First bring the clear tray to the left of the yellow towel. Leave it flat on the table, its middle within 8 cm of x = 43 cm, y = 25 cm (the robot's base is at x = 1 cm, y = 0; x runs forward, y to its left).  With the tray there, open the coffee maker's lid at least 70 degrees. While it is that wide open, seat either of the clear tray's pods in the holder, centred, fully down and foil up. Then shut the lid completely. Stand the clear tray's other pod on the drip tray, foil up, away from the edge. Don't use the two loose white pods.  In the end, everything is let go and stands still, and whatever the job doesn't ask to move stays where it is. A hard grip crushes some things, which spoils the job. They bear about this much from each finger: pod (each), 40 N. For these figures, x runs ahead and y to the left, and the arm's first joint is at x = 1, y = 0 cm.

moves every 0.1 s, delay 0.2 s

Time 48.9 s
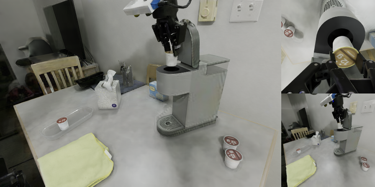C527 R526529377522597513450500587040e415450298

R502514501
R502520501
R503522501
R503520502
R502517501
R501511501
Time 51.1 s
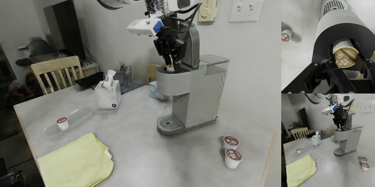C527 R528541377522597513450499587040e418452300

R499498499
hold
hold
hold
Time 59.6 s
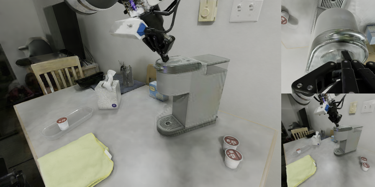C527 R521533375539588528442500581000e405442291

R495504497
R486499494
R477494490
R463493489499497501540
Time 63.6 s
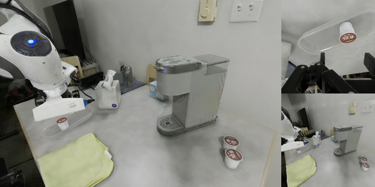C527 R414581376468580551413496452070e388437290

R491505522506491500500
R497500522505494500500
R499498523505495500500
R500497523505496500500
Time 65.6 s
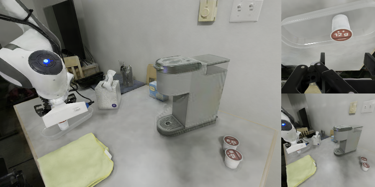C527 R405586382458575551422500437070e391441299

R499499498
R499499498
R499499498
R499499498
R499499498
R499499498
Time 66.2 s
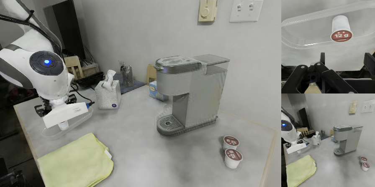C527 R405586382458575551422500437070e392441299

R499499498
R499499499
R499499499
R499499499
R499499499
R500498499
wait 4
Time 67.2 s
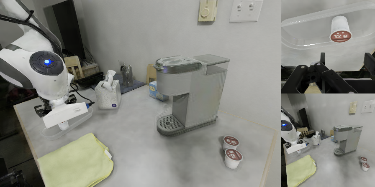C527 R405587382458575551423500437070e392441299

hold
hold
hold
hold
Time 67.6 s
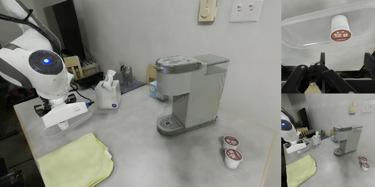C527 R405586382458575551422500437070e391441299

hold
R498510504
R496519507
R494528509
R494533512
R496534514
R499532514
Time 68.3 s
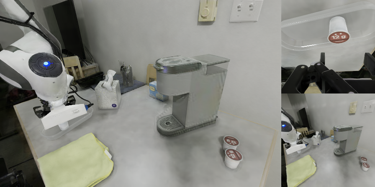C527 R404588382458575551422498437070e392441300

R502527513
R503524512
R503521511501500497500
R502520511501500497500
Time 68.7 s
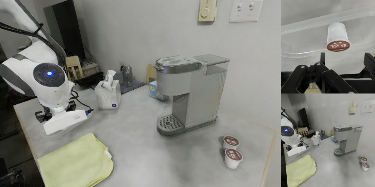C527 R402594383456575550422497437070e395445306

R502520510501500497500
R502520510501500497500
R502519509501500497500
R503517508501500497500
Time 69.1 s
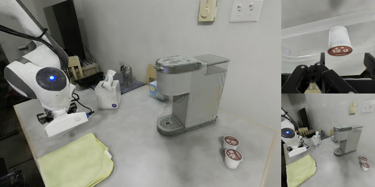C527 R402597384456575550422497437070e396446309

R503514508501500497500
R503512507501500497500
R503511507501500497500
R503510507501500497500
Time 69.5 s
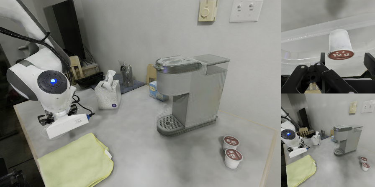C527 R402599384456574551422497437070e397448310

R503510506
R502508504
R501505502
hold
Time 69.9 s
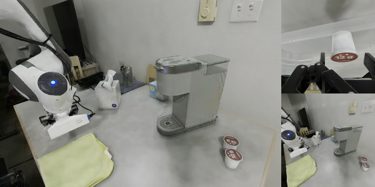C527 R402601386458575551422499437070e397449312

hold
R500497499
R500497499
R500497499
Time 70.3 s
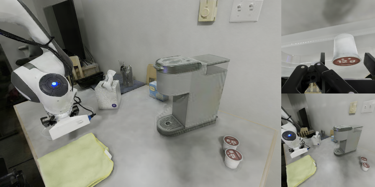C527 R402602386458575551422500437070e398450313

R500497499
R500497499
R500497499
R500497499
R500497499
R500498499
R499499498
R499499498
R499500497
R499500498
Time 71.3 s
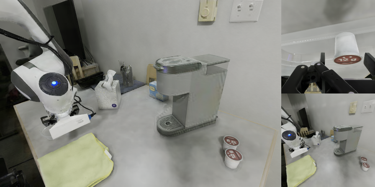C527 R402602387459575551422500437070e398450313

hold
hold
hold
hold
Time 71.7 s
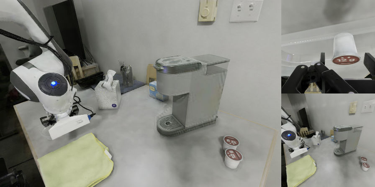C527 R402602386458575551422500437070e398449313

R500500500500500500460
R500500500500500500460
R500500500500500500460
R500500500500500500460
R500500500500500500460
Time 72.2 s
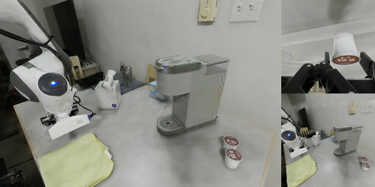C527 R402602386458575551422500437052e398449313

R500500500500500500460
R500500500500500500460
R500500500500500500460
hold
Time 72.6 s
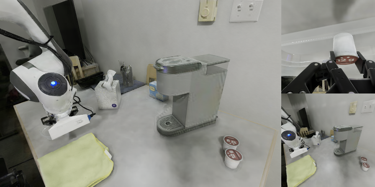C527 R402602386458575551422500437040e397449312

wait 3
R500489500
R500478500
R507460498
R513445495
R525452492499507500490
R533463488500514500490
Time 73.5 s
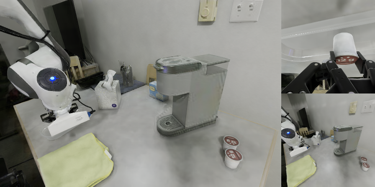C527 R403597387459575551422500437040e396447309

R540481483500517501490
R544494481499518501490
R547500483499518502490
R549502486499518501490
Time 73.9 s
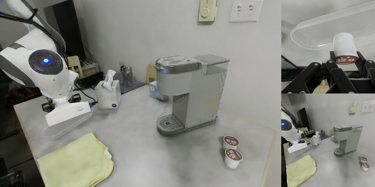C527 R415585384467575557414501449040e393441299

R549502488500518501490
R550502490500518501490
R551502491500518501490
R553502491500518501490
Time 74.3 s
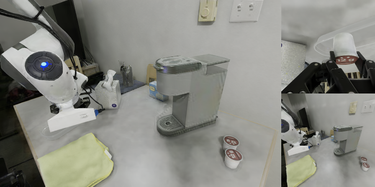C527 R427585380476575561407500463040e395441297

R554503493500519500490
R555505493499519500490
R555506493499518501490
R555508493499518501490
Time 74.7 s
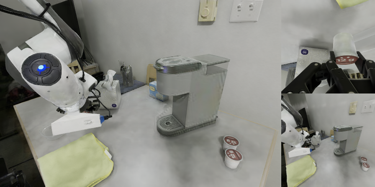C527 R441584376488575565402500481040e397441296

R557508493499518501490
R557509493499518501490
R557509493499518501490
R558509492499518500490
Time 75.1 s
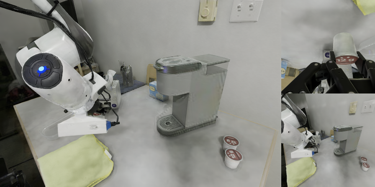C527 R457584372501575566400500501040e400442296

R558510492499518500490
R558510491499518500490
R558510491499518501490
R559510491499519501490
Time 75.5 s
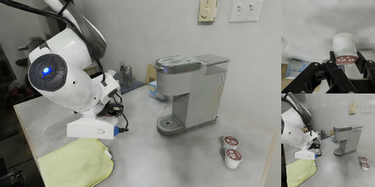C527 R469584369511575565401500516040e403443298

R559510491499518501490
R559511493499521500490
R560512493499523500490
R546512497499518500490
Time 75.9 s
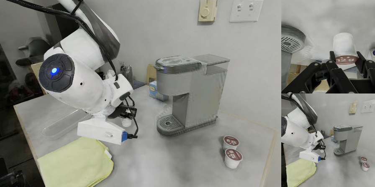C527 R486584365524575562407499537040e407446300

R545513499499514500490
R546514501498512501490
R553515505498509500490
R557516510498506500490
